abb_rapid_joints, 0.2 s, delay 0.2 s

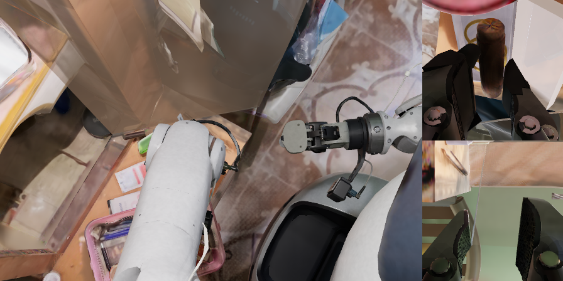R joints -114 -38 49 -107 -169 38 22, 242 -136 59, 83 55 -4, 3 2 100, 32. L joints -24 -96 50 -85 153 6 35, 357 -26 53, -4 -12 -99, 97 25 -7, 14. Camera 280 82 1078, 8 -15 -99, -88 -48 0
T_ROB_R: MoveAbsJ [-114.4,-37.8,49.1,-107.0,-168.9,38.5,21.5], vmax, fine, tool0;
T_ROB_R: g_MoveTo 31.6;
T_ROB_L: MoveAbsJ [-24.4,-96.2,50.3,-84.8,152.6,6.3,34.9], vmax, fine, tool0;
T_ROB_L: g_MoveTo 13.8;

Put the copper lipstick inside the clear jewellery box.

T_ROB_R: g_MoveTo 33.1;
T_ROB_L: MoveAbsJ [-22.5,-97.2,51.0,-83.2,153.0,6.4,34.7], vmax, fine, tool0;
T_ROB_L: g_MoveTo 28.8;
